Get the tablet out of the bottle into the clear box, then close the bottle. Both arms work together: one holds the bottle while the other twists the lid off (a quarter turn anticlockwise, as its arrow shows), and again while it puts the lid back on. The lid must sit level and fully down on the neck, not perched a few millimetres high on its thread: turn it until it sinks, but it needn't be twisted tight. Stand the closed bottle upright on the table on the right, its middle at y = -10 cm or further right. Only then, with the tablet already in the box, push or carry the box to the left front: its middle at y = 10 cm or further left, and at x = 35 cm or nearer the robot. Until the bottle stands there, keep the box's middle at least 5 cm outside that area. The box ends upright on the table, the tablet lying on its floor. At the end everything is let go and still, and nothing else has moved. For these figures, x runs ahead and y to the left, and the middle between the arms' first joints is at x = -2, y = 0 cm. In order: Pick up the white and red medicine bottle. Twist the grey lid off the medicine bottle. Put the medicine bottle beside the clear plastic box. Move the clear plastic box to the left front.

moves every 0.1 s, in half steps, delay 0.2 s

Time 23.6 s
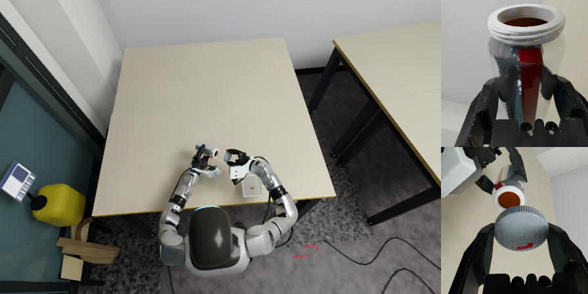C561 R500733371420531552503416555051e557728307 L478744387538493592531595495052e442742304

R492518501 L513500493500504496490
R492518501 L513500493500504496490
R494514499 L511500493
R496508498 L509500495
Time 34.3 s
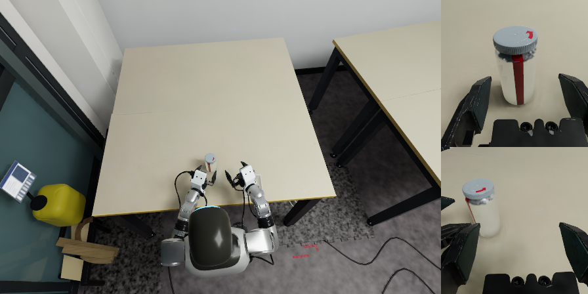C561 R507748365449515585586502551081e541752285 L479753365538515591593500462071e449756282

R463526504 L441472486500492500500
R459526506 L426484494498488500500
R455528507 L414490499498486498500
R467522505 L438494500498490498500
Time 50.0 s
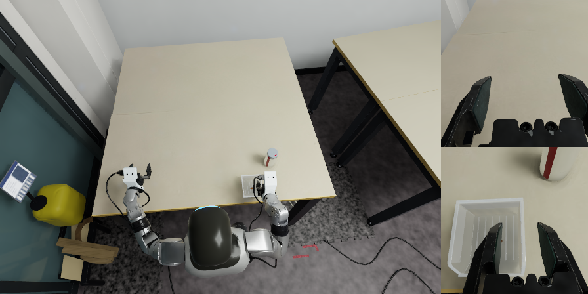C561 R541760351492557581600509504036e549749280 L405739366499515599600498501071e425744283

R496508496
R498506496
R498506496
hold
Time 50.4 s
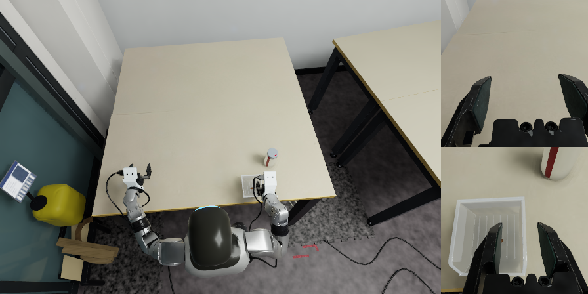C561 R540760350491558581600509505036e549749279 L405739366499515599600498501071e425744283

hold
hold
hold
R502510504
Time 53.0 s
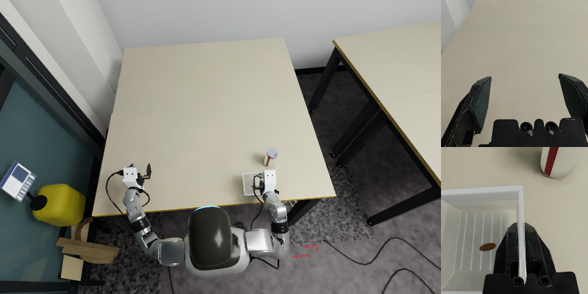C561 R542765354492560580600508504005e550748279 L405739366499515599600498501071e425744283

R496494502
R498496502
hold
hold
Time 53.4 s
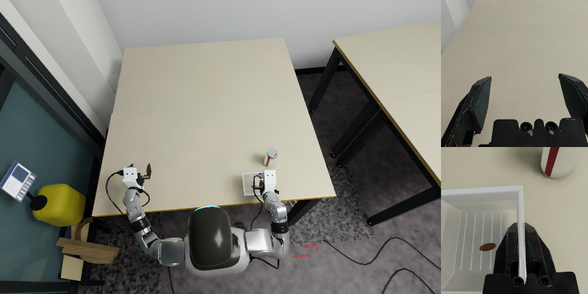C561 R541765354491559580600509505005e550748280 L405739366499515599600498501071e425744283

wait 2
R474500503500492500496
R447500505500482500495
R421500506500474500495
R413502505498472500495
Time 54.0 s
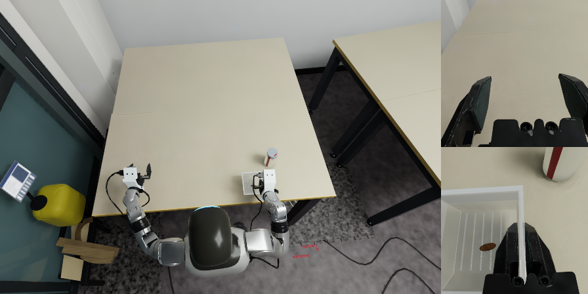C561 R538764355488558580599509509005e550748281 L405739366499515599600498501071e425744283

R411502505498472500495
R413506503498470500495
R413506503498470500495
R413506505498470500495
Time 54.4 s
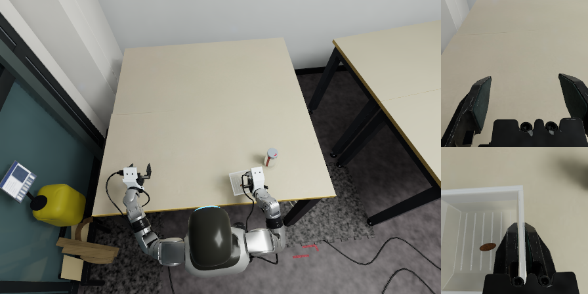C561 R523763356474558577596509526005e547749286 L405739366499515599600498501071e425744283

R441504504498482500495
R441508502496482498496
R431506503498478498495
R417504505498472498495
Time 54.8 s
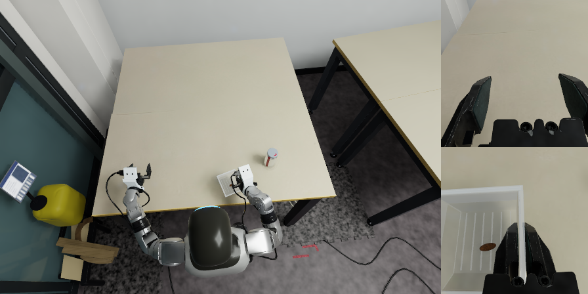C561 R511763358463558573592510539005e545748292 L405739366499515599600498501071e425744283

R441506502498480500496
R441506504498480500495
R431504505500478500495
R415502507502472500495
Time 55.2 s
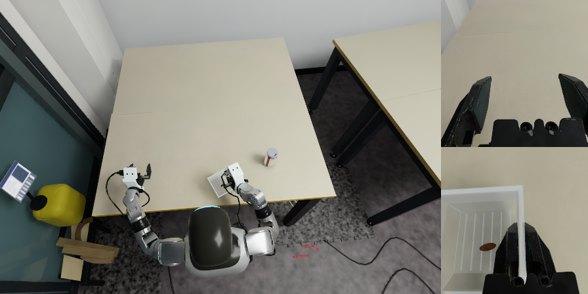C561 R500763358454559566585510551005e542747298 L405739366499515599600498501071e425744283

R441504504500482500496
R441506504500482498496
R429506503500478500495
R415506505502472500495
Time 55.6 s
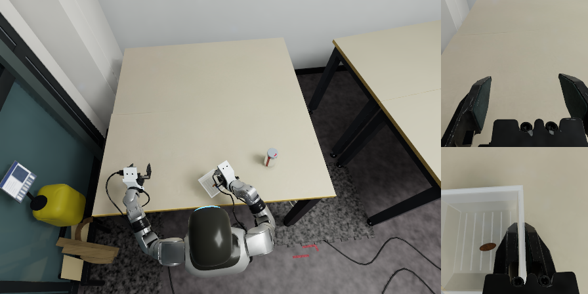C561 R489764359446559560578510562005e538746303 L405739366499515599600498501071e425744283

R441506502500482500495
R441508502500482498495
R429506503502478500496
R413506505502472500495
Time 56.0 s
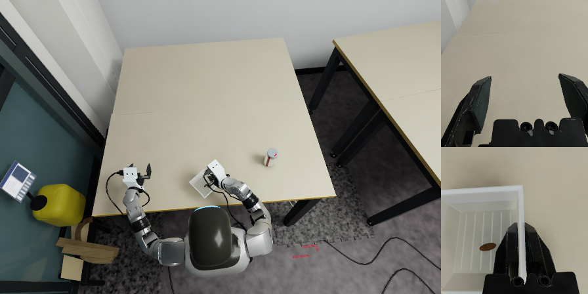C561 R478765360439559552570510571005e533743308 L405739366499515599600498501071e425744283

R441506502502480498495
R443508502502482498495
R431506503502478500495
R421506506502476500496
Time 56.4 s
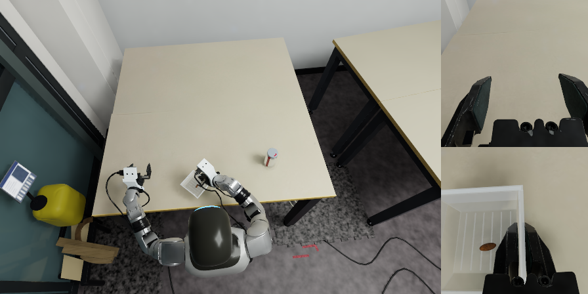C561 R466766360432559543560511580005e527740313 L405739366499515599600498501071e425744283

R433516505502478498496
R443524504502482498495
R464524502504488498495
R480520502504494498495
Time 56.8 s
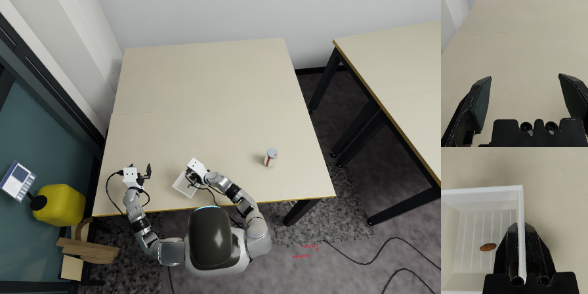C561 R454769361427559534549512586005e520736316 L405739366499515599600498501071e425744283

R490508501504496500496
R490498499
R492496499504496498531
R492498497504496498531
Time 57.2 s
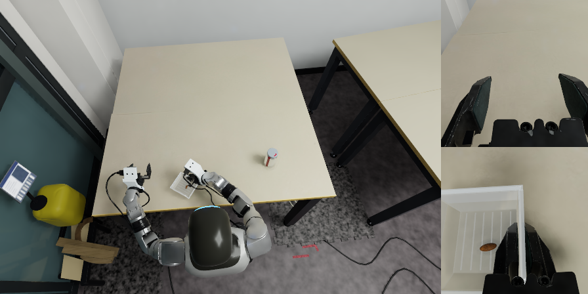C561 R452771362426558533548512587005e516735316 L405739366499515599600498501071e425744283

R490496497504496498522
R488492497
R492494499
R496498500
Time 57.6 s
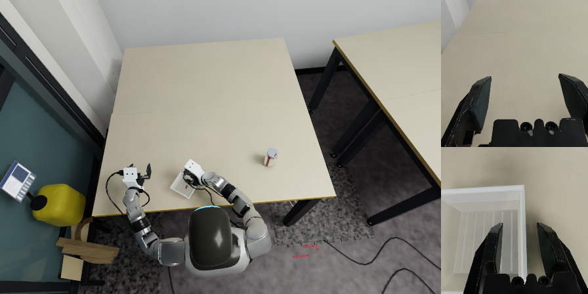C561 R451771362426558533547511588035e516735316 L405739366499515599600498501071e425744283

hold
R502486498
R504474498
R515454492501500506500
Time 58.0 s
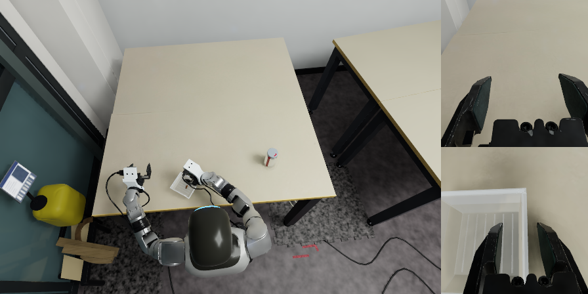C561 R451771362426559532546510588035e517735316 L405739366499515599600498501071e425744283

R527444489501502510500
R542432478506502521500
R553430469509500527500
R549434471511498529500
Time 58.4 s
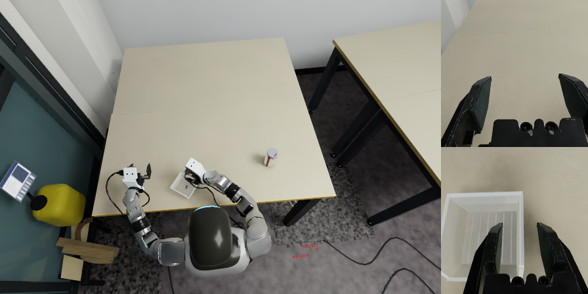C561 R456763360423555534546509588035e523736315 L405739366499515599600498501071e425744283

R541438476509498527500
R522458484504498517500
R509474493503500510500
R502490500
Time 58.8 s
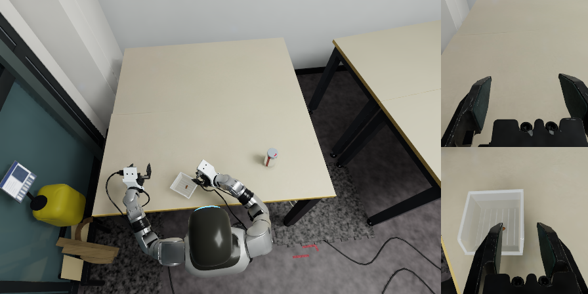C561 R464754356417542537544510589035e533740312 L405739366499515599600498501071e425744283

hold
R504500502
R504500502
hold
hold
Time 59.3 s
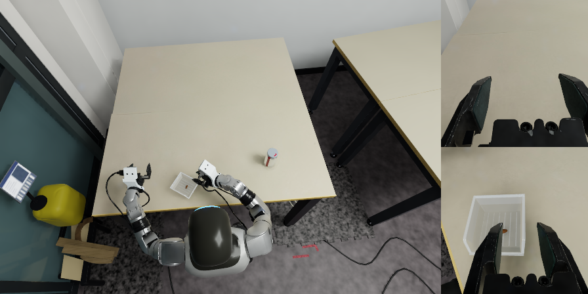C561 R464753356416541537544510589035e534741311 L405739366499515599600498501071e425744283

hold
hold
hold
hold
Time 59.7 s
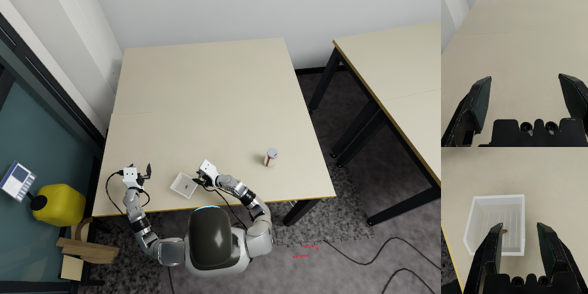C561 R464753356416540537544511589035e534741311 L405739366499515599600498501071e425744283

hold
hold
hold
hold
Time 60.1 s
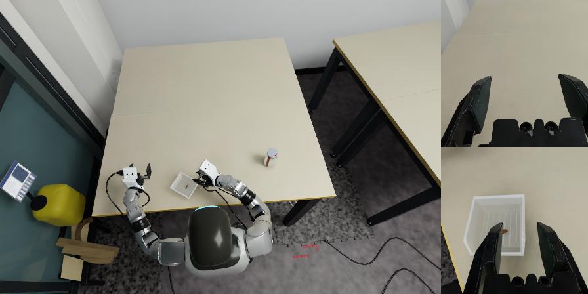C561 R464753356416540537544511589035e534741311 L405739366499515599600498501071e425744283

hold
hold
hold
hold
